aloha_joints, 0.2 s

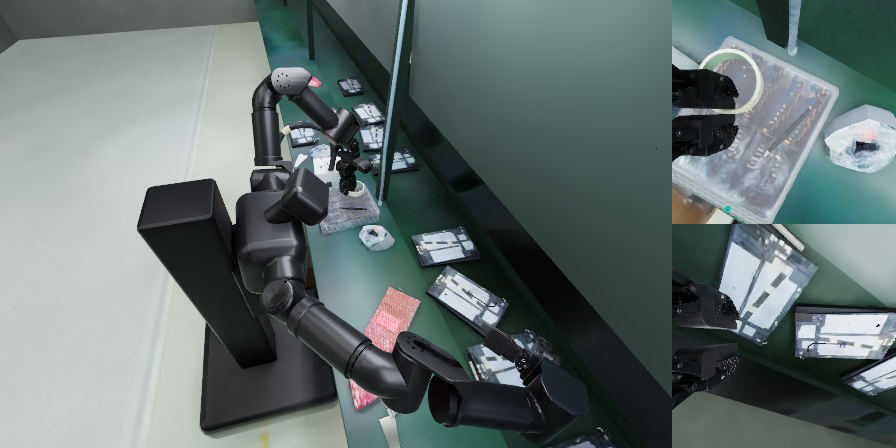R joints 62 -126 -37 -48 -16 -50 25, 628 -417 153, 55 39 -74, 60 43 67, 19. L joints 2 144 -15 -128 80 27 -33, 320 391 103, 4 -6 -100, -87 -49 -1, 7. Camera 34 -578 1019, 15 65 -75, 97 -24 -1
[0.039, 2.513, -0.262, -2.235, 1.396, 0.470, -0.573, 0.08, 1.080, -2.200, -0.651, -0.830, -0.286, -0.870, 0.442, 0.23]

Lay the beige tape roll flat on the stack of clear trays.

[0.067, 2.497, -0.261, -2.238, 1.393, 0.467, -0.550, 0.00, 1.080, -2.200, -0.651, -0.830, -0.286, -0.870, 0.442, 0.24]
